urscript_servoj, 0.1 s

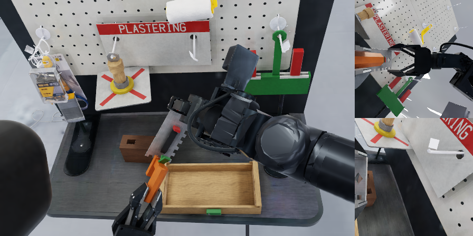R joints -51 -60 73 -119 -123 -1 -36, 502 -114 309, 67 44 -59, 0 -80 -60, 60. L joints -9 15 -58 -60 -49 -29 70, 363 -34 207, 69 -43 58, -1 -81 -59, 24. Camera 9 -202 883, 63 14 -76, 8 -99 -12
servoj([-0.8943, -1.0476, 1.2731, -2.0751, -2.1393, -0.0124, -0.6221]) # right
rq_move(112) # right
servoj([-0.1632, 0.2554, -1.0123, -1.0484, -0.8559, -0.5025, 1.2135]) # left
rq_move(198) # left

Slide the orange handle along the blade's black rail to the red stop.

servoj([-0.9303, -1.0551, 1.2646, -2.0503, -2.1725, 0.0623, -0.6050]) # right
rq_move(143) # right
servoj([-0.2172, 0.2383, -1.0742, -0.9942, -0.8563, -0.4953, 1.2716]) # left
rq_move(230) # left
